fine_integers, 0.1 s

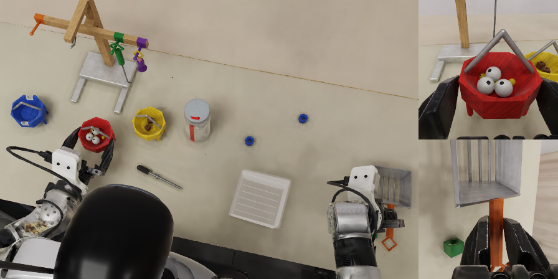R 247 -401 52, 32 -66 -68, 5 -70 71, 12. L 263 185 71, 99 -10 -13, -10 -100 0, 64. Camera -22 -115 992, 34 8 -94, 24 -97 0
24713,-40088,5164,23310,2123,3563,1189,26344,18455,7064,23145,-1147,20292,6397

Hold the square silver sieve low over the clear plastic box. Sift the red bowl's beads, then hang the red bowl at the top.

25160,-31734,8479,22821,6555,7363,0,24857,12444,8820,21956,-3517,19193,2261
